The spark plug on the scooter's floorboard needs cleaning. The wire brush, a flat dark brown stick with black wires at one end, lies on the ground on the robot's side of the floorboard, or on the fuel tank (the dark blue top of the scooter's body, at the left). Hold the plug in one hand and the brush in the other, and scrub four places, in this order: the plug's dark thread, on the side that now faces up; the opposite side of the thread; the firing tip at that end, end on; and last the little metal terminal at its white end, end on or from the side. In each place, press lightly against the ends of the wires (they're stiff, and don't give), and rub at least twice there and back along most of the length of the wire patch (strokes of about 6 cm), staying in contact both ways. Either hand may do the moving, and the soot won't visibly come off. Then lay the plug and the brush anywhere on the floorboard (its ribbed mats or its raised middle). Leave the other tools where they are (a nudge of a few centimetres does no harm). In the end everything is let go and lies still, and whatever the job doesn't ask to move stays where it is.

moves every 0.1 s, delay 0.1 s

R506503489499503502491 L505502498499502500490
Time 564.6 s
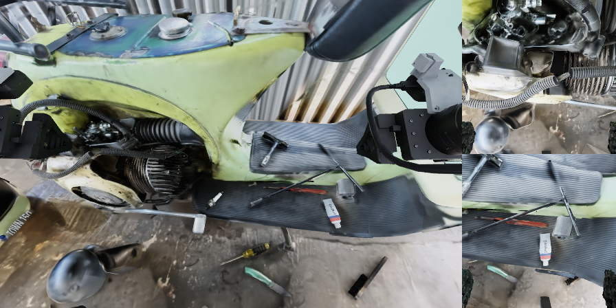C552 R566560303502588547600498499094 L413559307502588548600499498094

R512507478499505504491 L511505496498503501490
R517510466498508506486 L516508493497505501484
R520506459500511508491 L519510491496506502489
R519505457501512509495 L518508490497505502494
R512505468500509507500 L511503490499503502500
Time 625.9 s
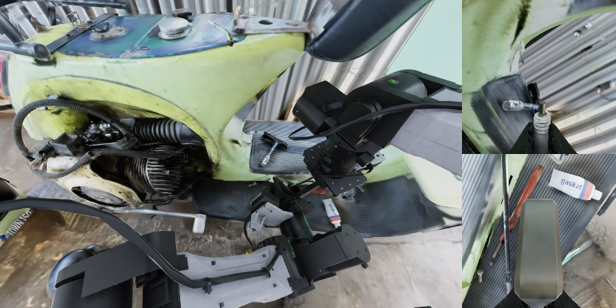C552 R550593305518597517537509408011 L523596310479504598554417515011

R498502498 L504510501498501505490
R498502498 L503512501498501505490
R498502498 L503512500498501505490
R498502498 L503512501498501505490
R498501498 L503512501498501505490
R499501498 L503511501498501504490
R499501498 L503511501499501504490
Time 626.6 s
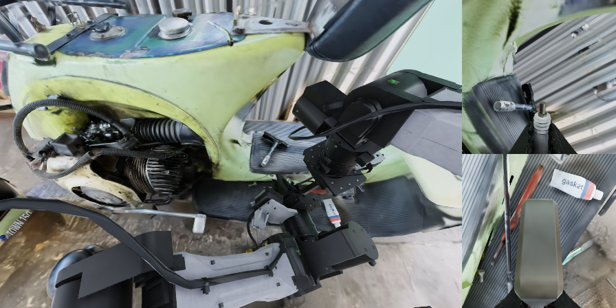C552 R550593305518597517537509408011 L524594310479504598554417515011

R499501499 L503511501499501503490
R499501499 L503511501499501503490
L503510500
L501505500
hold
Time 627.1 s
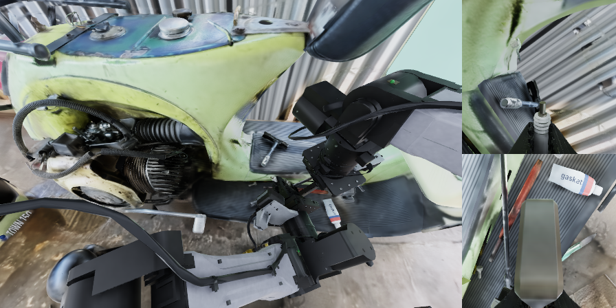C552 R549593304516597515537508408011 L524597310478504598558420516011

hold
hold
hold
hold
hold
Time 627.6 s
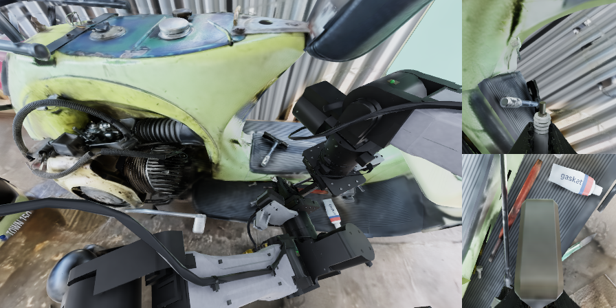C552 R549593304516597515537508408011 L525597310479504598558420516011

hold
hold
L491506497500500499490
L482512493501500497490
L477516492
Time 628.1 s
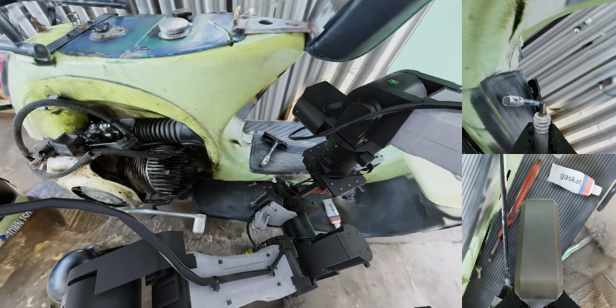C552 R549593304516598515538508408011 L523600310479505598558420516011

L479509493501499495490
L485498495502499493490
L488493496503498492490
L491490497503498493490
L492490497503498494490
